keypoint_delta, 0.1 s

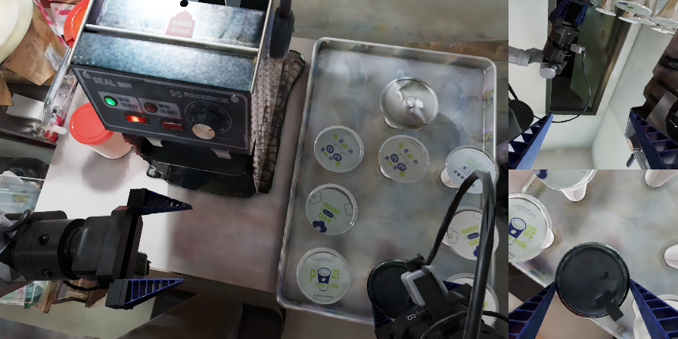R 221 615 -64, -18 90 40, 90 -1 43, 96. L -123 470 17, 100 -8 3, -1 28 96, 103. Camera 710, -5 97 25, 100 5 0

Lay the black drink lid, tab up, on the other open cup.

R500500500505500503496500498 L500500500500501504500498496
